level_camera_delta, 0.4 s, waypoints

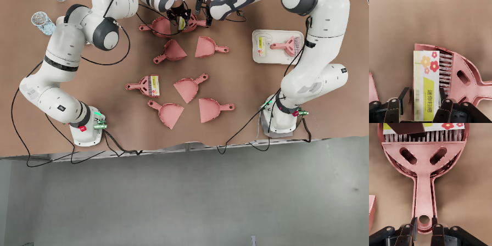R 132 1143 869, -10 99 2, 16 0 99, 24. L -26 1140 884, 16 99 4, 98 -16 -10, 51. Camera 1161, -1 98 22, 100 1 0

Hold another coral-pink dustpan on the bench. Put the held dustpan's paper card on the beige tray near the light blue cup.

R500500499500500500476 L502503502499501500501
